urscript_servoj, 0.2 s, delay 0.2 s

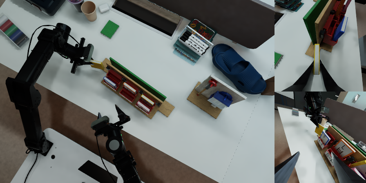R joints 59 98 45 38 11 -19, 287 94 139, 65 71 -27, 75 -57 34, 83. L joints 13 125 109 -71 46 88, 451 284 99, 18 -69 -70, -96 -27 2, 12. Camera 248 -73 1126, 17 10 -98, 48 -87 0
servoj([1.0235, 1.7109, 0.7858, 0.6690, 0.1983, -0.3352]) # right
rq_move(14) # right
servoj([0.2341, 2.1896, 1.9040, -1.2331, 0.7945, 1.5325]) # left
rq_move(222) # left

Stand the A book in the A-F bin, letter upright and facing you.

servoj([1.0205, 1.7109, 0.7808, 0.6942, 0.2160, -0.3322]) # right
rq_move(12) # right
servoj([0.3192, 2.0090, 1.6626, -1.2439, 0.8895, 1.5432]) # left
rq_move(255) # left
